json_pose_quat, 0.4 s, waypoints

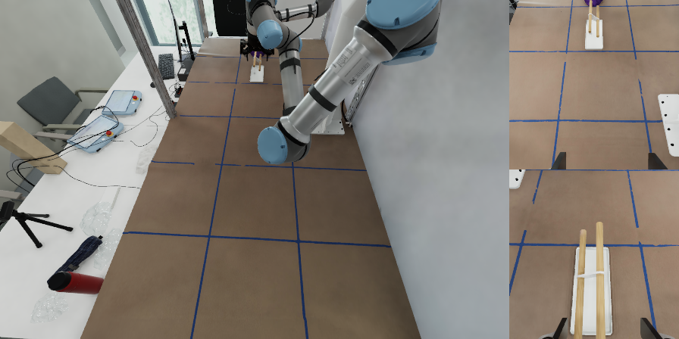R 450 -612 208, 1 42 -91, 100 -1 1, 85. L 411 101 437, -1 -42 -91, -100 2 0, 87. Camera 380 1056 917, 3 -57 -82, -100 -4 -1
{"right": {"position": [0.450, -0.612, 0.208], "rotation": [0.149, -0.694, -0.687, -0.155], "gripper": 0.085}, "left": {"position": [0.411, 0.101, 0.437], "rotation": [0.155, 0.686, -0.695, 0.149], "gripper": 0.087}}

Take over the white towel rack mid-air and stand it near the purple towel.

{"right": {"position": [0.449, -0.618, 0.223], "rotation": [0.150, -0.693, -0.687, -0.156], "gripper": 0.087}}
